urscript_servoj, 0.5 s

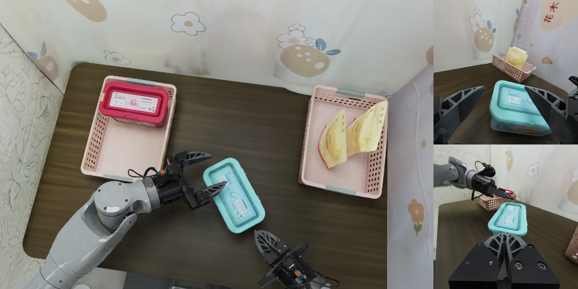R joints -149 -75 117 -135 12 1 55, 221 -154 111, 59 71 -39, 77 -63 1, 0. L joints 105 -62 -71 -122 -28 28 -22, 356 -17 128, 53 -79 -29, -75 -60 27, 79. Camera 202 -51 954, 26 5 -96, 19 -98 0
servoj([-2.6050, -1.3057, 2.0349, -2.3567, 0.2116, 0.0183, 0.9548]) # right
rq_move(255) # right
servoj([1.8378, -1.0735, -1.2453, -2.1332, -0.4829, 0.4922, -0.3880]) # left
rq_move(0) # left

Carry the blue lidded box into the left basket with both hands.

servoj([-2.6155, -1.3113, 2.0335, -2.3312, 0.2069, -0.0106, 0.9577]) # right
servoj([1.8389, -1.0614, -1.2460, -2.1309, -0.4799, 0.4892, -0.3896]) # left
rq_move(1) # left
